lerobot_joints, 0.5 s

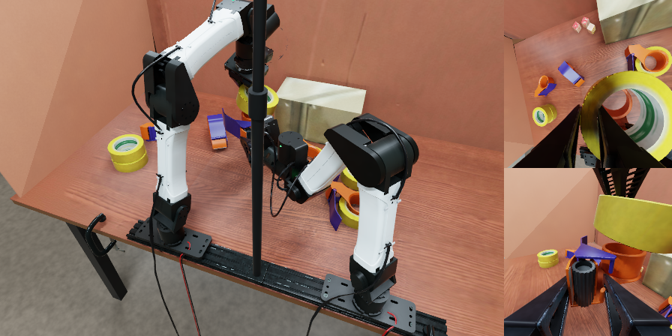R joints 55 103 37 64 -3 -1, 278 138 195, 56 83 -3, 83 -56 2, 40. L joints -17 103 118 -86 -18 -1, 376 187 301, 38 20 -90, -17 -95 -28, 22. Camera -396 -123 733, 70 26 -67, 35 -94 0
{"right_j1.pos": 54.8, "right_j2.pos": 103.0, "right_j3.pos": 37.3, "right_j4.pos": 64.1, "right_j5.pos": -3.0, "right_j6.pos": -0.8, "right_grip.pos": 40, "left_j1.pos": -17.1, "left_j2.pos": 103.1, "left_j3.pos": 117.6, "left_j4.pos": -85.6, "left_j5.pos": -17.8, "left_j6.pos": -1.4, "left_grip.pos": 22}

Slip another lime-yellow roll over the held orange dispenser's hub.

{"right_j1.pos": 54.8, "right_j2.pos": 103.0, "right_j3.pos": 37.3, "right_j4.pos": 64.1, "right_j5.pos": -3.0, "right_j6.pos": -0.8, "right_grip.pos": 0, "left_j1.pos": -18.9, "left_j2.pos": 101.8, "left_j3.pos": 114.6, "left_j4.pos": -83.1, "left_j5.pos": -19.8, "left_j6.pos": -2.7, "left_grip.pos": 0}
